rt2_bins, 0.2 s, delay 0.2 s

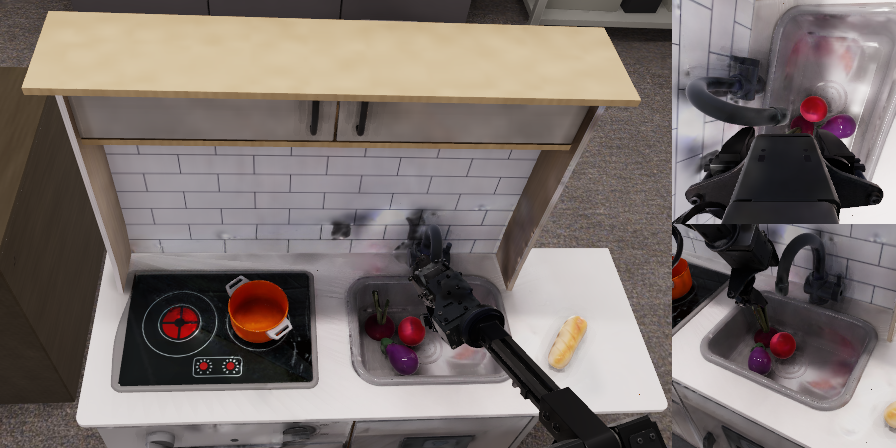R 269 35 105, 49 -10 -87, -87 -15 -47, 55. Camera -193 257 858, 61 -12 -78, -9 -99 8

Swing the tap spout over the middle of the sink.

0 127 124 128 128 128 128 2
